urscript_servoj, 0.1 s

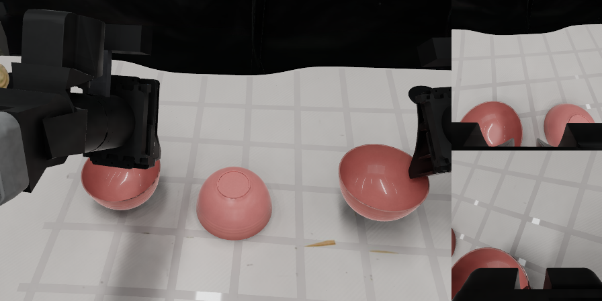R joints -2 100 73 -33 -17 -8, 393 -218 81, 48 27 -84, 23 -96 -18, 3. L joints -11 91 65 -18 7 -1, 403 148 129, 69 -25 -68, -26 -96 9, 28. Camera 53 40 544, 65 1 -76, -2 -100 -3
servoj([-0.0268, 1.7536, 1.2690, -0.5716, -0.2888, -0.1381]) # right
rq_move(246) # right
servoj([-0.1893, 1.5800, 1.1413, -0.3205, 0.1142, -0.0222]) # left
rq_move(158) # left

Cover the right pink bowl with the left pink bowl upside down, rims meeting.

servoj([-0.0289, 1.7070, 1.4629, -0.7509, -0.3386, -0.2023]) # right
rq_move(255) # right
servoj([-0.0782, 1.5783, 1.2511, -0.4600, 0.1896, -0.0136]) # left
rq_move(167) # left
